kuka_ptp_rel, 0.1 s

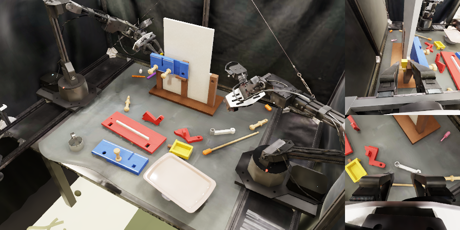R joints -24 -53 54 -4 56 10, 95 -280 190, 26 46 -85, 85 -53 -3, 31. L joints 68 0 33 -81 60 112, 286 153 195, -2 -92 -38, -100 -1 8, 26. Camera -682 -461 855, 64 36 -68, 49 -87 0

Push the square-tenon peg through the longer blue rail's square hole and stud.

R: PTP_REL {A1 -2.61, A2 2.79, A3 -0.01, A4 -1.56, A5 -0.61, A6 6.06}
R: GRIP(32.1)
L: PTP_REL {A1 0.46, A2 -0.36, A3 -0.09, A4 0.47, A5 0.43, A6 -0.47}
L: GRIP(26.4)
